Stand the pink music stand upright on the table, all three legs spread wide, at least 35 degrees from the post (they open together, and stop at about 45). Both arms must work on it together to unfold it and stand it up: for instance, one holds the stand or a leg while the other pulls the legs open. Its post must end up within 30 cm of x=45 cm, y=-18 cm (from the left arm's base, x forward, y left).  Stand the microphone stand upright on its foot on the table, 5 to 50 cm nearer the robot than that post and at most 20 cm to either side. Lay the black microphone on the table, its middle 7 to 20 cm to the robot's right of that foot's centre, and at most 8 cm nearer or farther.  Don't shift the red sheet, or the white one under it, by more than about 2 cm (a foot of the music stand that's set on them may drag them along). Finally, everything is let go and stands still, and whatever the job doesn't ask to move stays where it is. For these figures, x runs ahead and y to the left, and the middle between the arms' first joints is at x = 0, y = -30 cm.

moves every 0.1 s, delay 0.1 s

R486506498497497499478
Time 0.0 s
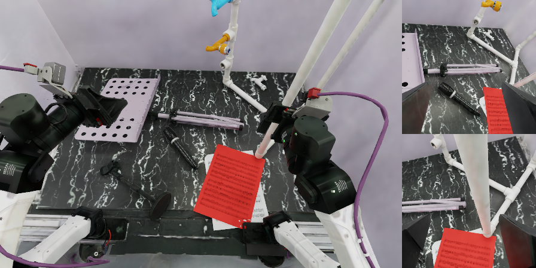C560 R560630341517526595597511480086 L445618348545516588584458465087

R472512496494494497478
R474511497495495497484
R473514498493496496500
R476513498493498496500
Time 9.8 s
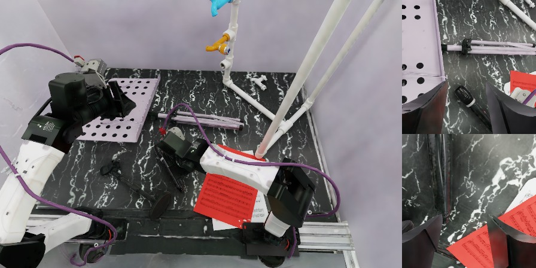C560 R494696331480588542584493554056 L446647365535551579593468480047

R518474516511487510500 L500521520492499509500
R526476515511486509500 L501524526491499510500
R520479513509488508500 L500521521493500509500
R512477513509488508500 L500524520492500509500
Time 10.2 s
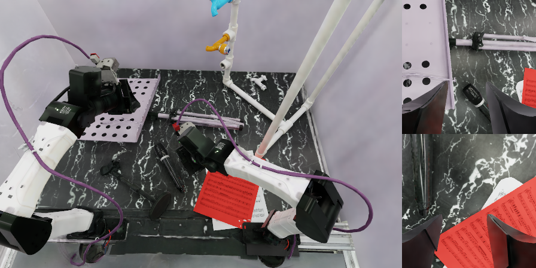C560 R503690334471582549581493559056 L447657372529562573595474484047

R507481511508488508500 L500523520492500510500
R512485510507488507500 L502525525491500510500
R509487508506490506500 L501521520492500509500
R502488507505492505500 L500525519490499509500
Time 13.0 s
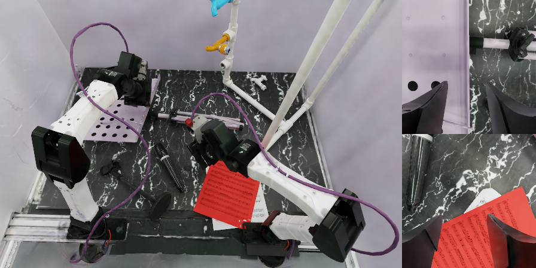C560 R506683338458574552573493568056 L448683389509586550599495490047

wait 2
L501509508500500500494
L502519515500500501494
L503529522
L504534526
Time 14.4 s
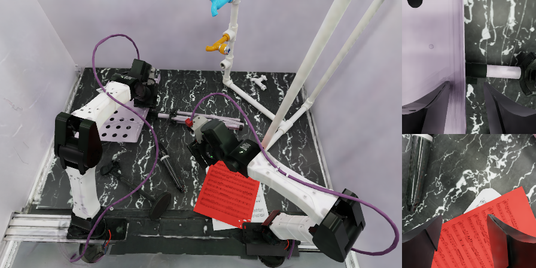C560 R506683338458574552573493568056 L450700399508587548599497489033

L499498506503499499475
L501498506502499497500
L501498506502499497500
L501498506502499497500
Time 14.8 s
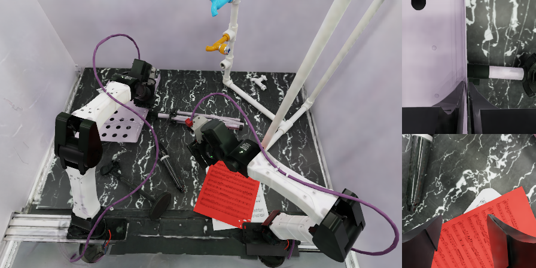C560 R506684338458575552573493568056 L450700399506587548599500488003

L501486504502499497498
L502474502502499497498
L501460501505500498498
L501446500508500499498
L499431500514502501498
L499417501521504504498
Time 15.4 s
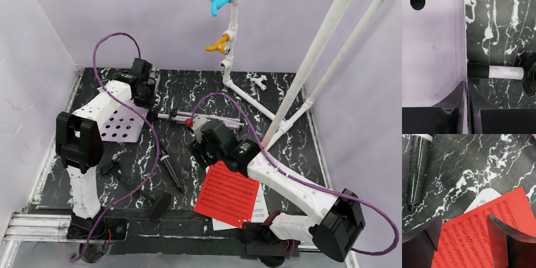C560 R506684338458575552573493568056 L449699398505589546599501488003

L501418504522504503498
L499419505522503501498
L501421506521502499498
L502424507521502497498
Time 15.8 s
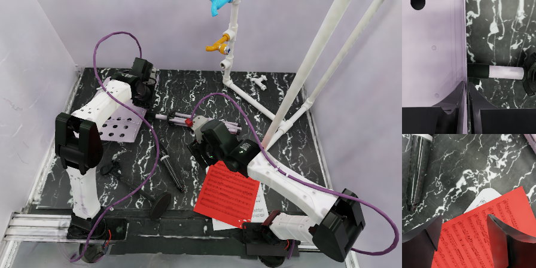C560 R506684338458575552573493568056 L448698397501589546599506486003

L503425508521502496498
L504426509521502496498
L504427508520501496498
L504426508522502497498
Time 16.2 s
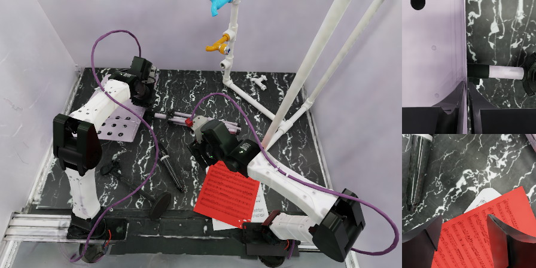C560 R506684338458575552573493568056 L448693397502587549599506485003

L502421508525504500498
L500419508527505502498
L498426508526505503498
L496428507527505504498
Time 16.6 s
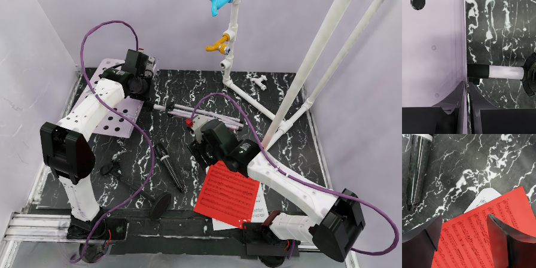C560 R506684338458575552573493568056 L449677397504578562598510481003

L495430508528505505498
L495435510526504504498
L496429512529505504498
L496422515532507504498
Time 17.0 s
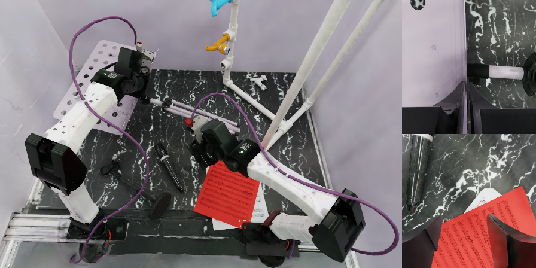C560 R506684338458575552573493568056 L448668395504571570595519475003

L497424516532506502498
L497416517534507502498
L499426518530505500498
L500421519533506500498
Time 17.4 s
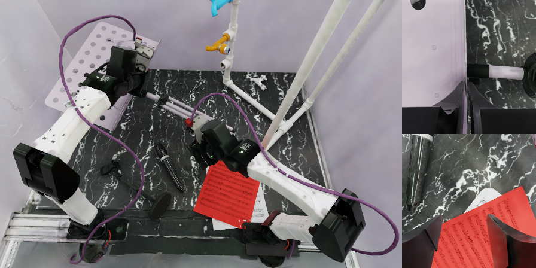C560 R506684338458575552573493568056 L447658396507562578591528470003

L500428518530505499498
L500420519533508500498
L500426518531506499498
L501415519535509499498
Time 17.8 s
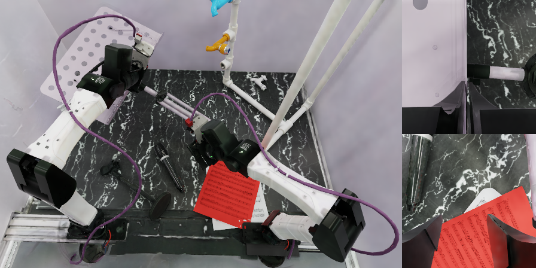C560 R506684338458575552573493568056 L447652397511555583587535465003

L500420517533506497498
L499425516530504496498
L498430516528501494498
L496422517531505496498
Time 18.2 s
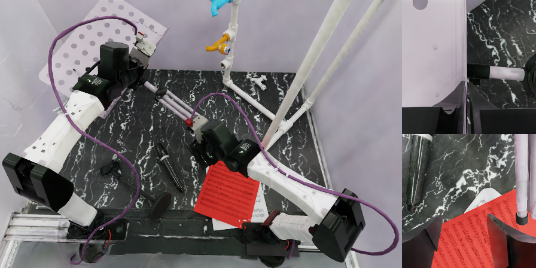C560 R506684338458575552573493568056 L448648397516550585583540462003

L496425517530504496498
L496425516530503496498
L496427514529501494498
L497415515534505496498
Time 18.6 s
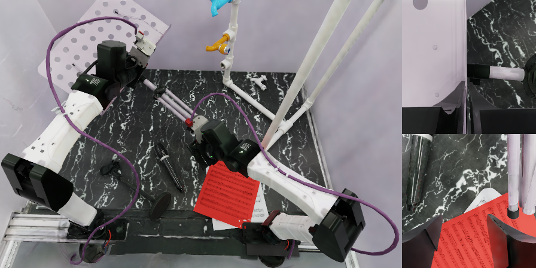C560 R506684338458575552573493568056 L448646398518548586581543460003

L497417514533505495498
L497418514532504495498
L496422513531501494498
L496425512529500493498
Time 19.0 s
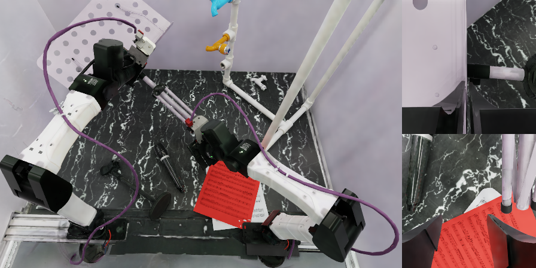C560 R506684338458575552573493568056 L448643399521544587578546458003

L496428511528500493498
L496416513533505496498
L497417513533504496498
L499423514531504496498
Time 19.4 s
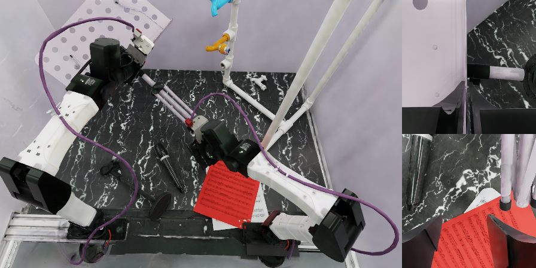C560 R506684338458575552573493568056 L447639399523540589577548458003

L502422516533507498498
L504423518534511501498
L505420519537515505498
L506425516534513503498
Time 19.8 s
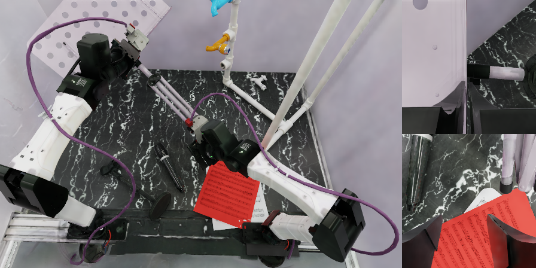C560 R507684338458575552573493568056 L446632401528531591574553459003

L506420515537514505498
L507425512534511502498
L507421511536513504498
L507425509533510502498
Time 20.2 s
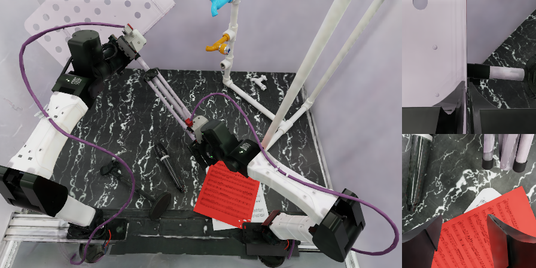C560 R507684338458575552573493568056 L446626403537524590565563457003

L506421509536513504498
L506424508534510502498
L505427507532508501498
L505422507536510503498
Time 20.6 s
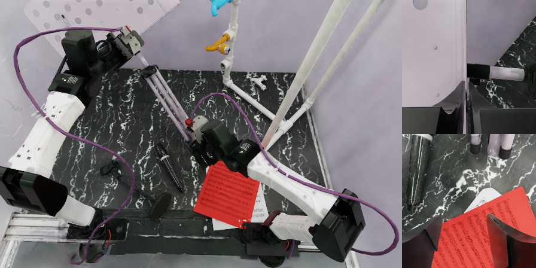C560 R506684338458575552573493568056 L446623404543519588559568456003

R500499500500500500480 L505425506534509502498
R500500500500500500480 L505427506532508501498
R491497511502500503486 L504424505536510504498
R491496511503500503500 L505427504534508503498
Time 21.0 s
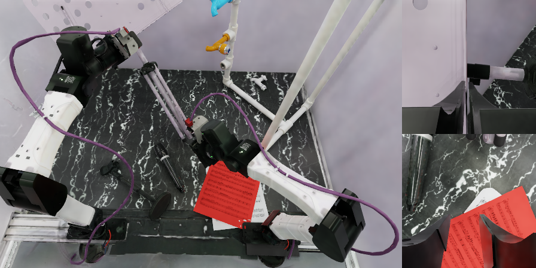C560 R507684338459575552573493568036 L446620404548515586555572457003

R482493522506500506500 L504422503538512506498
R483488520507500507500 L504425504536509505498
R475482530510499510500 L504424502537511506498
R470478536512499513500 L503424501538512508498
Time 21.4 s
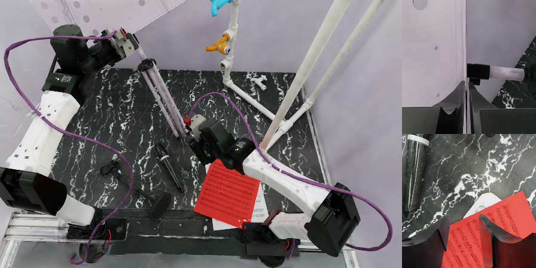C560 R505686341459575552574494567036 L446617404554510584549577459003

R465475542514499514500 L504424500539513509498
R470473535513498513500 L504428501536511507498
R467467537514498514500 L504428499537511508498
R464465540516498515500 L504428498538512509498
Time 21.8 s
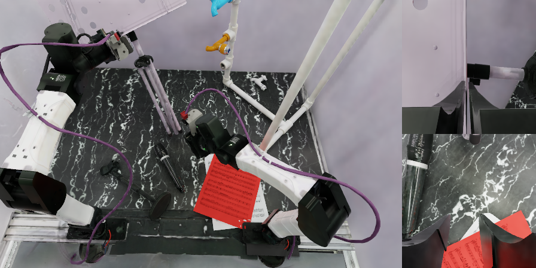C560 R499687349454569556575495566036 L446613403561505579541583462003

R461464545517498515500 L504429497539513510498
R459466547517497516500 L502431496540513512498
R460464548518497516500 L501433495541514513498
R460461547518497516500 L501437495540513513498
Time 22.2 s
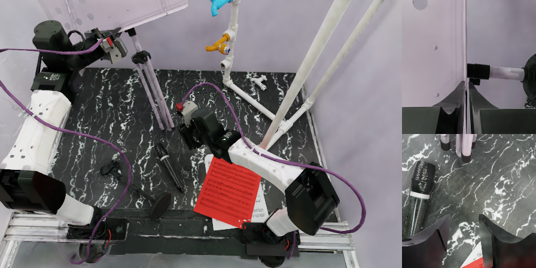C560 R491686360448559561575497566036 L445607401570499571533589469003

R459461547519498516500 L501441493539514514498
R458462547519497516500 L501447493538514514498
R459464546519498516500 L500454493536513515498
R461468544518498515500 L499460495534511514498
